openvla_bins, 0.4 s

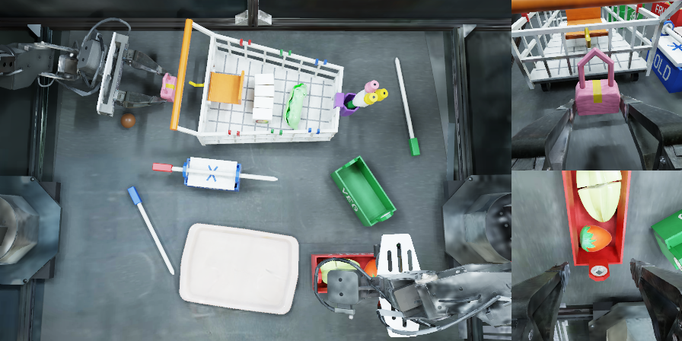R 222 185 742, -1 14 99, -1 -99 14, 59. L -178 -160 822, 96 20 21, -17 98 -13, 43. Camera 862, 1 -14 -99

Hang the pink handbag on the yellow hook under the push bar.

128 128 128 128 128 128 250 139 128 128 125 129 122 120
